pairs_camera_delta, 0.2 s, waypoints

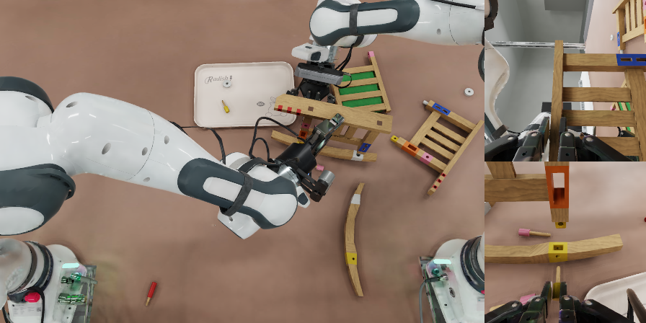R 186 -120 1107, -16 89 42, -97 -21 8, 11. L 218 -93 884, 70 -67 26, 1 38 92, 12. Camera 1034, -2 -35 -94

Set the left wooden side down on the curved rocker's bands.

R: position x=+0 y=+0 z=+0 rotation rx=+0.1 ry=+0.0 rz=-0.1 grip=-11 | L: position x=+3 y=+0 z=+10 rotation rx=+2.1 ry=+0.9 rz=+0.0 grip=-12
